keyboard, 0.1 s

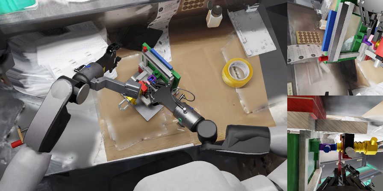R 21 933 338, -67 25 70, -72 4 -70, 6. L -85 880 431, 40 58 71, -19 81 -56, 44. Camera 1099, 0 95 30, 100 0 0

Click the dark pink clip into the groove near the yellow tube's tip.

R> f1 x6 L> x1
